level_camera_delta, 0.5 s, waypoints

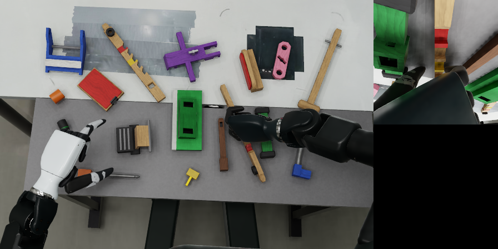R 130 1135 322, -18 86 48, -93 1 -37, 30, tips -11 69 197, -5 117 195, -15 81 136, -37 91 130, -58 103 126. L -179 1018 237, 89 33 32, -15 -44 89, 97, tips 9 25 167, 22 165 185, 33 95 136, 54 101 128, 77 112 122. Camera 1140, 0 96 26, 100 0 0

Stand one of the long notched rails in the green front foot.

R498499499499499500470t498510498i499494498 L500500500
